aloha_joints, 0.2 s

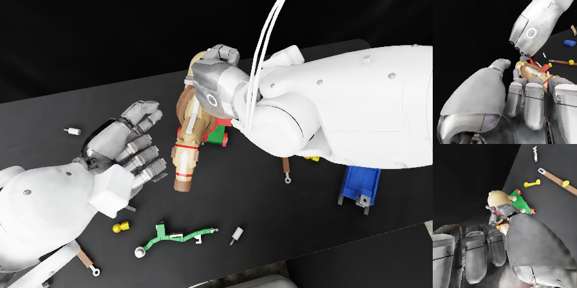R joints 136 -11 -58 98 -122 2 -20, 560 -39 272, 79 -27 -55, -34 -94 -2, 8, tips -36 -92 189, -34 -105 190, -18 -80 94, 2 -81 88, 23 -81 82. L joints 137 -54 -49 121 80 -25 4, 472 87 343, 60 -80 3, 3 -2 -100, 19, tips -38 85 193, -37 111 193, -17 77 97, 3 78 91, 24 78 85. Camera 265 36 727, 33 -7 -94, -21 -98 0
[2.393, -0.942, -0.861, 2.112, 1.390, -0.440, 0.061, 0.20, -0.038, 0.085, 0.193, -0.037, 0.111, 0.193, -0.017, 0.077, 0.097, 0.003, 0.078, 0.091, 0.024, 0.078, 0.085, 2.380, -0.183, -1.020, 1.716, -2.135, 0.028, -0.348, 0.08, -0.036, -0.092, 0.189, -0.034, -0.105, 0.190, -0.018, -0.080, 0.094, 0.002, -0.081, 0.088, 0.023, -0.081, 0.082]

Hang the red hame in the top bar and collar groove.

[2.393, -0.942, -0.861, 2.112, 1.390, -0.440, 0.061, 0.22, -0.038, 0.086, 0.192, -0.037, 0.111, 0.193, -0.017, 0.077, 0.097, 0.003, 0.078, 0.091, 0.024, 0.078, 0.085, 2.381, -0.183, -1.020, 1.712, -2.134, 0.027, -0.345, 0.20, -0.038, -0.088, 0.191, -0.035, -0.108, 0.191, -0.018, -0.080, 0.094, 0.002, -0.081, 0.088, 0.023, -0.081, 0.082]
